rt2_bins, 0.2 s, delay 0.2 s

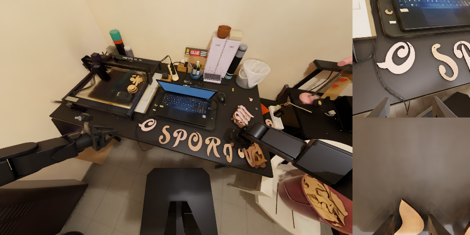R 400 -329 15, 1 -1 -100, -68 -73 -1, 29. L 402 310 204, 61 -53 -58, -50 -83 23, 38. Base. Camera 217 27 644, 50 -1 -86, 0 -100 1

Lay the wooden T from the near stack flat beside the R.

0 123 136 140 133 130 133 178 128 128 128 128 128 128 156 128 128 128
